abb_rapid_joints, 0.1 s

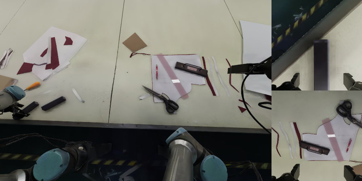R joints 44 -128 111 -96 -71 -42, 368 -414 420, 48 -3 -87, 1 100 -2, 88. L joints 132 -74 122 -138 -90 83, 267 766 17, 0 0 -100, 67 75 0, 88. Camera 114 -17 782, 40 2 -92, 3 -100 0
T_ROB_R: MoveAbsJ [44.5,-127.7,111.2,-95.6,-71.2,-41.6], vmax, fine, tool0;
T_ROB_R: g_MoveTo 87.6;
T_ROB_L: MoveAbsJ [131.7,-74.5,122.3,-137.8,-90.1,83.5], vmax, fine, tool0;
T_ROB_L: g_MoveTo 87.6;

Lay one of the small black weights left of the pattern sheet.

T_ROB_L: MoveAbsJ [131.6,-74.3,122.5,-138.2,-90.1,83.4], vmax, fine, tool0;
